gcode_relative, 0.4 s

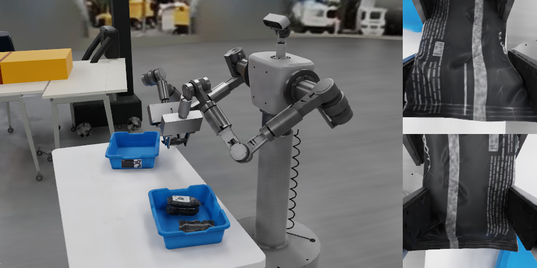R 500 -50 137, 1 51 -86, 100 -1 1, 56. L 497 -4 142, -1 -48 -88, -100 0 1, 70. Base. Camera 1122 1793 881, -36 -87 -34, -92 38 0

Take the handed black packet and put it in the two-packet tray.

T1 G91 G1 X-0.5 Y-0.2 Z-0.5 A-0.1 B0.0 C0.1 S50.8
T2 G91 G1 X1.1 Y0.3 Z0.2 A0.0 B-0.2 C0.0 S55.7
